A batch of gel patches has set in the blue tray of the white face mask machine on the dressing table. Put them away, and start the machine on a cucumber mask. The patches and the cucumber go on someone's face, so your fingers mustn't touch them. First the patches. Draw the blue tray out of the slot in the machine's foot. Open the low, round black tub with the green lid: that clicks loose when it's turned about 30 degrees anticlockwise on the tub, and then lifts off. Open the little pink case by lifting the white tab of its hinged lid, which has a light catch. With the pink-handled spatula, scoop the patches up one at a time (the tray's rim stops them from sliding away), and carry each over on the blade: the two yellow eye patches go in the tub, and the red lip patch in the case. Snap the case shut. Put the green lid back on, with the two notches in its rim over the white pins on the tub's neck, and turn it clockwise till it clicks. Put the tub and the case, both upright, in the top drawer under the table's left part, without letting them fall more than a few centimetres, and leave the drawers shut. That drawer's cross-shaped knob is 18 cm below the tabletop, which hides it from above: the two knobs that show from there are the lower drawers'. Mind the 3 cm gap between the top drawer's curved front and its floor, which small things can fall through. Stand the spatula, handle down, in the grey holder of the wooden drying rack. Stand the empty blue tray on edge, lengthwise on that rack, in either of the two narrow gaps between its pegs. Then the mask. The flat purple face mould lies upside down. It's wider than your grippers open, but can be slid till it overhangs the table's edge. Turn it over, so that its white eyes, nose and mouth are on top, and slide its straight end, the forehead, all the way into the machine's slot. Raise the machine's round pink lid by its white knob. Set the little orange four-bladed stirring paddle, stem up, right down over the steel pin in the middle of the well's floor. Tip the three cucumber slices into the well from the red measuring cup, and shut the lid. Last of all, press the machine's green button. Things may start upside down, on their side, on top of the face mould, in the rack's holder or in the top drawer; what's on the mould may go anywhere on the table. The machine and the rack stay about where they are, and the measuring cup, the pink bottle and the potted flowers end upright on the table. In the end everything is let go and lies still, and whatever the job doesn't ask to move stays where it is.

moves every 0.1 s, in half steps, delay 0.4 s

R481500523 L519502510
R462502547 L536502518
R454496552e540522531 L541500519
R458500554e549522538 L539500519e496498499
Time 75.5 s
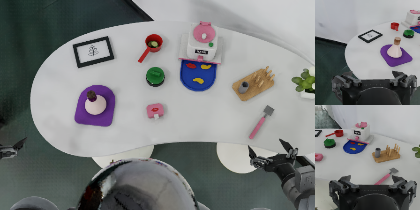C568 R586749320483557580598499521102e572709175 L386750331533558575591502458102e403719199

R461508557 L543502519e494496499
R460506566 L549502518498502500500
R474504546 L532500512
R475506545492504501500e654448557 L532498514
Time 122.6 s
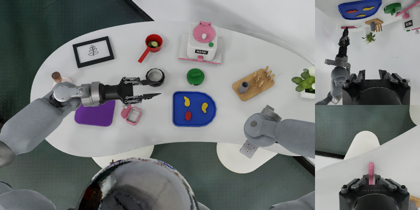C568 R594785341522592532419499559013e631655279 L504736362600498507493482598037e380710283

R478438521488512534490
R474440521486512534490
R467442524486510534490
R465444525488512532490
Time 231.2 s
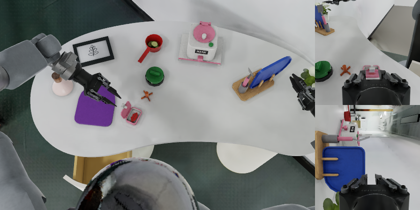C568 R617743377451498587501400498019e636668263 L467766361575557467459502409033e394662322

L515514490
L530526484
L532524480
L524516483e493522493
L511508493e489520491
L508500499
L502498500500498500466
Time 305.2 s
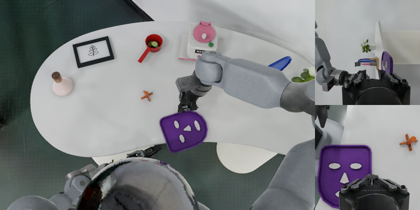C568 R522785358473596491467499595003e603671314 L505771322589498545501600501031e392725220

R537498538500536500497
R539498541500538500497e525518477
R537496540500540500497e525518477
R535496536500540500497
R534496532500540500497
R534498530500540500497
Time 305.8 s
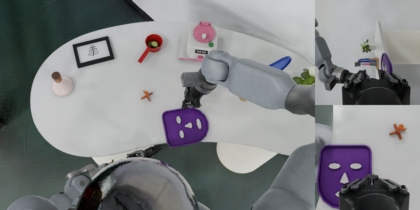C568 R527785363472596497486499599004e606672312 L505771322589498545501600501031e392725220

R534498528500538500497
R534498528500538502497
R534498526500540502497
R533500520500540500497e503442510
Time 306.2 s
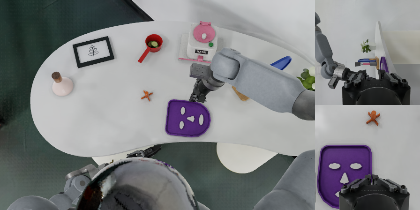C568 R534784370472596505515499599004e610675307 L505771322589498545501600501031e392725220

R537498520501536496497
R537496522501534496497
R528498515500536498497
R528500513500536498497
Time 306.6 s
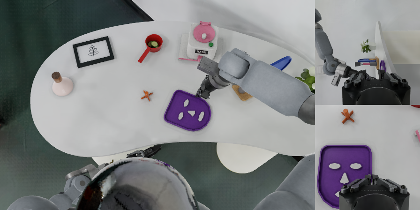C568 R540785375473596513543500590004e613675305 L505771322589498545501600501031e392725220

R526498511500536498497
R526498511500536500497
R523498509500536500497
R521498507500538500497e502492500
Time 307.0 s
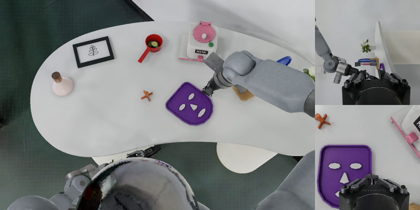C568 R547784379479596520566499575004e613666306 L505771322589498545501600501031e392725220

R515500504500538500497e498492502
R517498504500536498497
R510498503500536500497
R508498503500536502497
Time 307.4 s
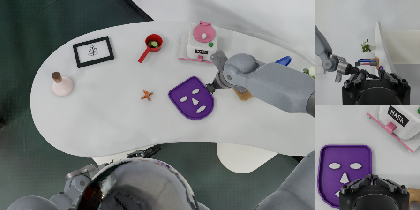C568 R552784382485596525584499554004e613664306 L505771322589498545501600501031e392725220

R508500501500536500497e491490509
R508500501500538500497e486486514
R504498501502536498497
R504500501502536500497
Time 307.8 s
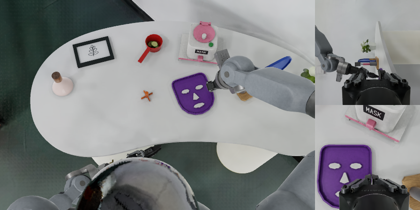C568 R555784382493596528596499529004e613664306 L505771322589498545501600501031e392725220

R499502506500524502497
R498502512498512500497
R500500518500510500497
R502500516500508500497
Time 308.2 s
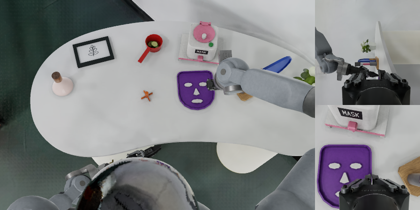C568 R557785383502596529600498501004e611663308 L505771322589498545501600501031e392725220

R502502512500506500497
R502502512500506500497
R502502512500508500497
R501502508
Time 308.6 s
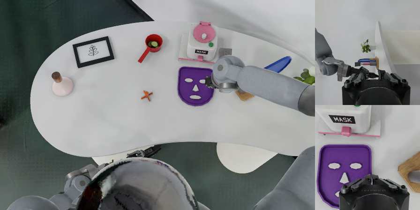C568 R557785385504596528600499490004e610665309 L505771322589498545501600501031e392725220

hold
hold
hold
hold
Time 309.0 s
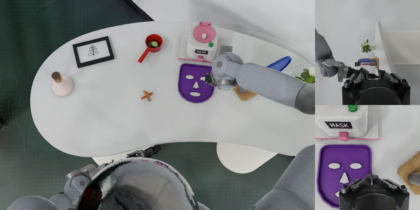C568 R557785387505596528599498486004e608666310 L505771322589498545501600501031e392725220

R503502508
R504502520
R508502529
R508502533
R505502522
R504502518
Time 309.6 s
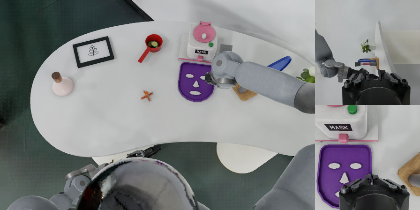C568 R558785389506596528599498485003e608666311 L505771322589498545501600501031e392725220

R504502518
R504502518
R504502514
R501502508
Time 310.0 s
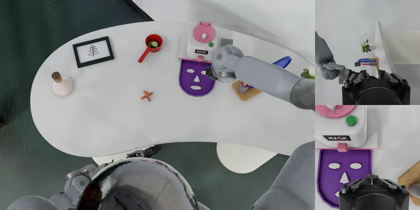C568 R559785394506596528599498485004e605666313 L505771322589498545501600501031e392725220

R501502508e489488509
R501502510e487488510
R503502510
R503502510
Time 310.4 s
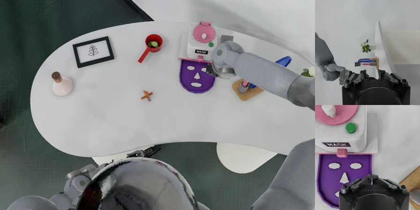C568 R559785397506596528599498485004e603667314 L505771322589498545501600501031e392725220

R503502506
hold
hold
hold
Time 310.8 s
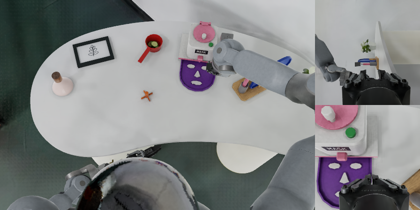C568 R559785399506596528599499485004e602665316 L505771322589498545501600501031e392725220

R502502500500500500515
R502502500500500500515
R502502500500500500512
hold
hold
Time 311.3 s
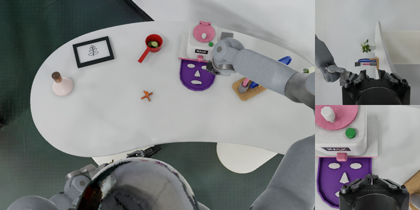C568 R559785400506596528599499485004e601665316 L505771322589498545501600501031e392725220

hold
hold
R499474494
R498450486
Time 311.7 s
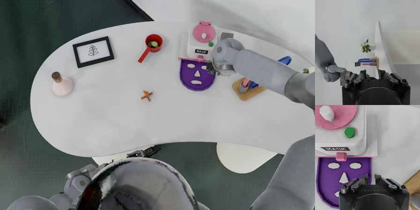C568 R560785400505596528599499485017e602665316 L505771322589498545501600501031e392725220

R495446489514500498517
R493456491528500496517
R484466482534498496512
R482466484536498495500
R475464491536498495500
R475466495533498494500e516522484
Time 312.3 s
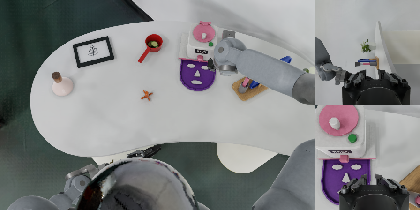C568 R560777399507593535599498484026e605661313 L505771322589498545501600501031e392725220

R472470500533498494500e509530491
R470474504536500497500
R469474510536498497500
R467478512533498494500
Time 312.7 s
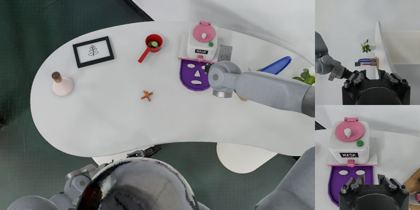C568 R557769400511580560599498484033e611661308 L505771322589498545501600501031e392725220

R470480518535500494500
R469482522536498495500e470546518
R479490525533500494500e471556512
R485492528533502494500
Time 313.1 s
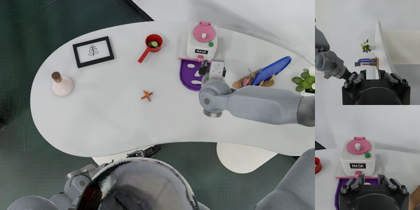C568 R552762403513560579599499484033e610667309 L505771322589498545501600501031e392725220

R488496518520500497500
R494502515518500498500e487544496
R497494523522502497500e489556489
R500506518518504498500
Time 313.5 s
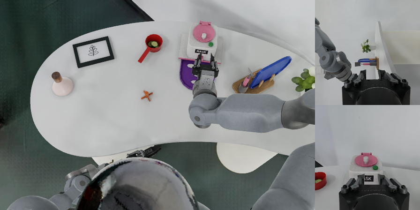C568 R546757409515535592599499485033e604676312 L505771322589498545501600501031e392725220

R500500514514502498500
R502498514512500498500e498540484
R502500512512500497500e501548478
R509506511510504499500
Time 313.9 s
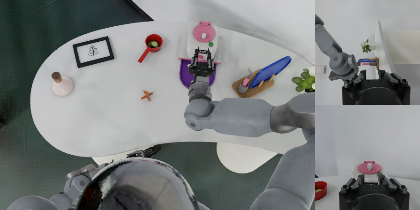C568 R544756413515521597599499485033e601684312 L505771322589498545501600501031e392725220

R509504511510504499500
R502498512510500499500e496538482
R501500510508500499500e501544476
R511506505
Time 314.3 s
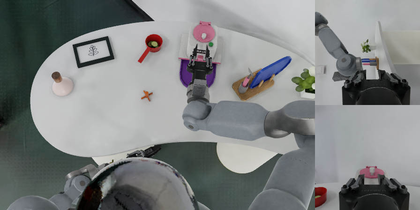C568 R544755416515511598599499485033e599692310 L505771322589498545502600501031e392725220

R508504503
R504500501
hold
hold
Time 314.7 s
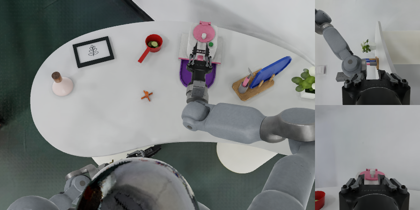C568 R544755418515505599599499485033e598698308 L505771322589498545502600501031e392725220

hold
R507500521
R509500543
R510498545e489524493
R507494537e491528489
R509504521
